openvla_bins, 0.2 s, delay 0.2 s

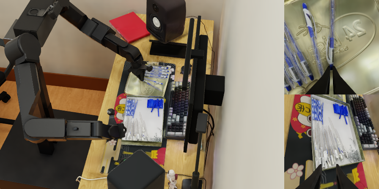R -93 170 2044, 43 0 90, 89 -14 -43, 25. L -2 -87 2403, 28 79 55, -60 59 -54, 4. Camera 1726, 0 -68 -74

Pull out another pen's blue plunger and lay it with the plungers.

132 115 139 125 129 130 67 127 120 119 129 128 129 0
